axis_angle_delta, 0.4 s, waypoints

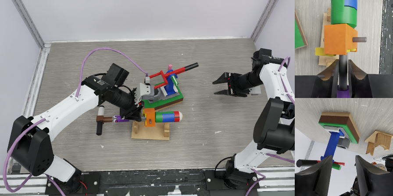R 327 -272 160, 24 47 -85, -96 1 -27, 39. L 211 40 159, -10 -73 -67, -99 -2 17, 14. Camera -182 16 959, 51 -1 -86, -3 -100 -1

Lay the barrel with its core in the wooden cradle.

right position: 0.0 0.0 0.0; gripper: 3.9
left position: 0.9 -0.6 -3.3; rotation: 0.05 -0.87 -0.49 10.3; gripper: 0.0
